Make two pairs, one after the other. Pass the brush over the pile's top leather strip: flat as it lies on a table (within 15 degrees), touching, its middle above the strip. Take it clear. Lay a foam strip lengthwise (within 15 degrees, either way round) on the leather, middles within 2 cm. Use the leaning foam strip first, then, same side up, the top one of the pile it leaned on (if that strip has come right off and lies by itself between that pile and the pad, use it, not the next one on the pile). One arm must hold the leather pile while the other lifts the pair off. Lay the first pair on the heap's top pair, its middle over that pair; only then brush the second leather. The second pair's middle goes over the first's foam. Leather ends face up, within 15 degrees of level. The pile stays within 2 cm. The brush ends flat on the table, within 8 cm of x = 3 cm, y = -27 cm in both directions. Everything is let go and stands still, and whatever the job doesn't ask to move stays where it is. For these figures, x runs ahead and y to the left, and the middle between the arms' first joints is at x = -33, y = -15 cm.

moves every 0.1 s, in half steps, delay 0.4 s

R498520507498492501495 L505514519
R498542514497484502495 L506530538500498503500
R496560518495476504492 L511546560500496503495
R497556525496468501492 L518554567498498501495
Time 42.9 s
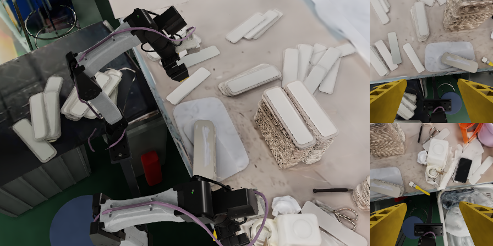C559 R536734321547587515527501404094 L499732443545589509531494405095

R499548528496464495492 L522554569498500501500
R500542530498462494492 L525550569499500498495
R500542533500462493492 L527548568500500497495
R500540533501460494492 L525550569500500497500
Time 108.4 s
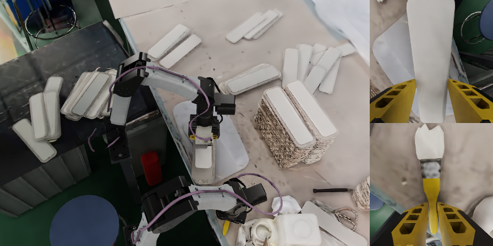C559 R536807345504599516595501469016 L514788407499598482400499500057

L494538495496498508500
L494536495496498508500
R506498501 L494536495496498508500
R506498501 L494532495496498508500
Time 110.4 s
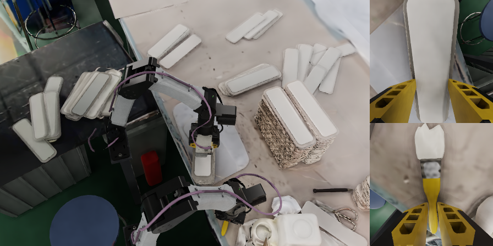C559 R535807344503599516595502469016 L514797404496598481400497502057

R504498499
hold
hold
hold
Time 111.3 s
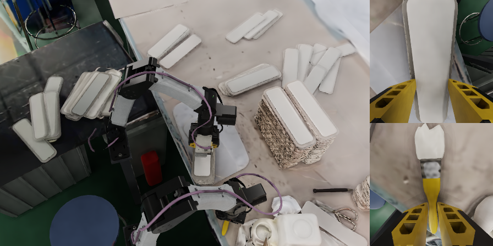C559 R535807345504599516595502469020 L514797404495598481400496502059

R500458500502498499500 L506488511508500494500
R496440505516494495506 L505488516512500493500
R489430508530490493506 L506490521518502494500
R470446520540486492516 L505490524521502494500
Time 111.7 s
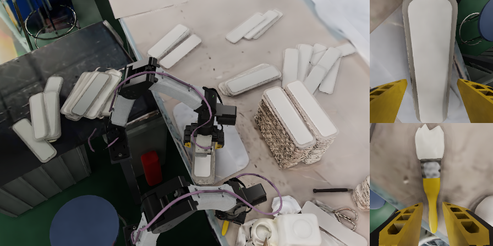C559 R535807345504599516595501469035 L514797404495598481400496502093

R453468534545480496513 L505490524521502494500
R438496545546476498520 L505490526522500496500
R442506552549476495513 L503492528522500496500
R451506558553478490519 L502492526522500496500
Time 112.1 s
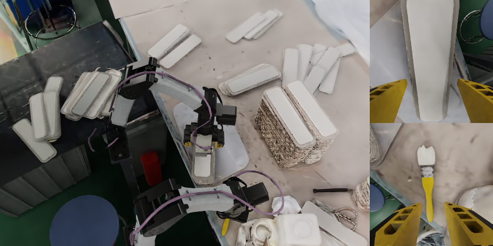C559 R538797345510597523595497470043 L514797405496599484400496502093

R457500558553478487512 L501494524520500497500
R462496559556478485519 L500494520516500498500
R465494560556478485513 L501494514510500497500
R462494559556478485513 L501494512508500497500
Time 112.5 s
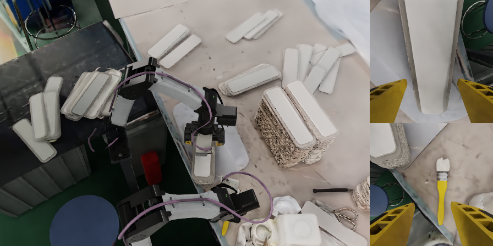C559 R530794348509591540597500476065 L514797407496599490400496502093

R462494562557480482506 L502494509508500497500
R465496562554480482500 L502494509508500497500
R471494557548482484500 L502494509508500497500
R478492554542484486500 L500494507506502498500
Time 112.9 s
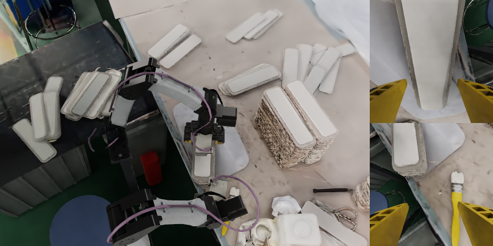C559 R522795354510578562599500485090 L514797408496600495400496502093

R484492545534488489500 L501494504
R484500538525490496500 L501494502
R483504531517492499500 L500494500
R481508527512494503500 L500494500
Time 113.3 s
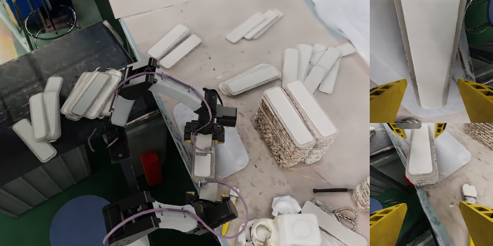C559 R516796360510562577599495491094 L514797409496600498400497501093

R478514524509494506500 L502494499
R477518523508496507500 L502494499
R476520521505496506500 L502494499
R478516514505496506500 L502496499
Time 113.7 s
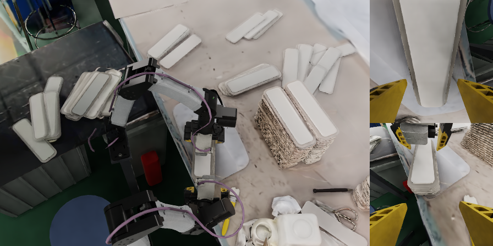C559 R516795365511554583599490493094 L514797410496600499400497502093

R483514508504498505500
R487514503
R484514502502498506500
R483516501500498507500
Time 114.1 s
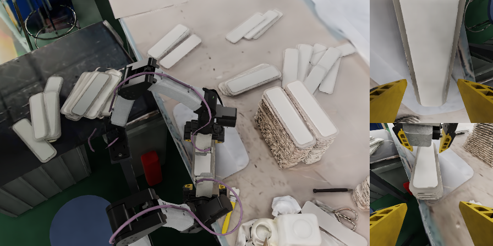C559 R515796368510552585599490494094 L514796410497600499400497502093

R483516501500498507500
R486514501499498506500
R490506503
R495500504
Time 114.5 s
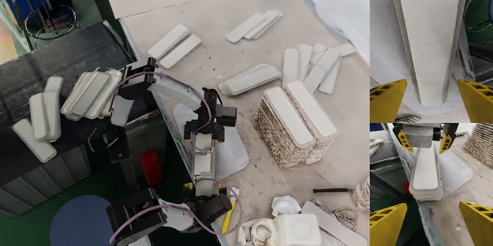C559 R515796368511551585599490494094 L514796410497600499400497502093

hold
hold
hold
R498500514 L502502499
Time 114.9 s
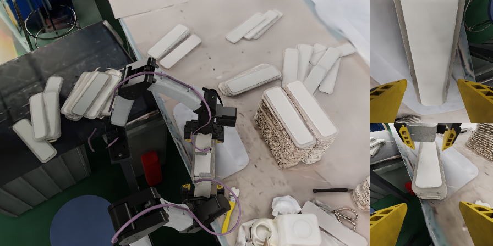C559 R513798368509552585600493494094 L514796410497600499400497502093

R499502528 L502504499
R501504544 L502506499
R510506550 L503508500
R519500538499508496500 L502508499
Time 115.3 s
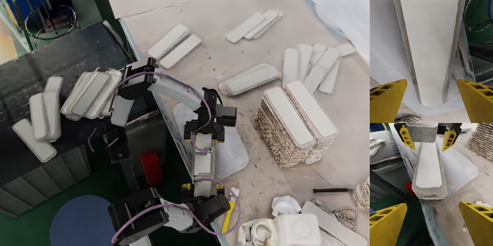C559 R513798368509552585600493494094 L514796410497600499400497502093

R529492538501510494500 L503510500
R531490537501510492500 L503512500
R529492538500508493500 L502512499
R524498532501506494500 L502514499
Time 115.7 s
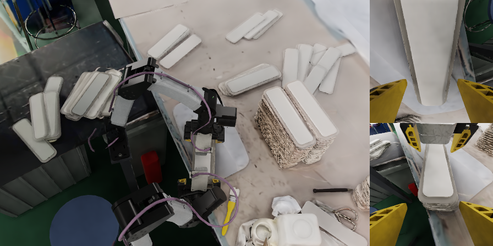C559 R509799374504552585600496498094 L514796410497600499400497502093

R524502525501506494500 L500516500
R522506519499506496500 L500516500
R519506515499506496500 L500518500
R517506509499504496500 L500520500
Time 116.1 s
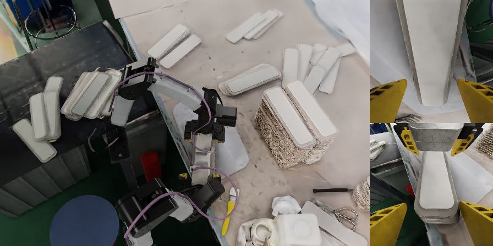C559 R510800380506552585600495497094 L515796410498600499400498502093

R516504508 L497520500
R514502505 L497520500
R514500505498504497495 L496520501
R512498503498504497495 L496520501
